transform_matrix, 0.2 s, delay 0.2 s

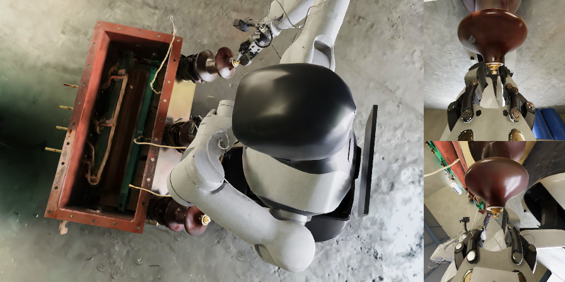R 189 -399 865, 56 58 -59, -63 -16 -76, 30. L 205 -77 885, 6 4 -100, -7 -100 -4, 29. Camera 198 162 2134, 3 -17 -99, -98 -18 0
right matrix: 0.536 -0.634 0.558 0.189 -0.796 -0.159 0.584 -0.399 -0.282 -0.757 -0.590 0.865; gripper: 0.030
left matrix: 0.996 -0.067 0.061 0.205 -0.069 -0.997 0.037 -0.077 0.058 -0.041 -0.997 0.885; gripper: 0.029

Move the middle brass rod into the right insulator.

right matrix: 0.553 -0.634 0.541 0.158 -0.789 -0.190 0.585 -0.399 -0.268 -0.750 -0.605 0.894
left matrix: 0.980 -0.198 -0.030 0.183 -0.193 -0.974 0.119 -0.076 -0.053 -0.110 -0.992 0.919; gripper: 0.031
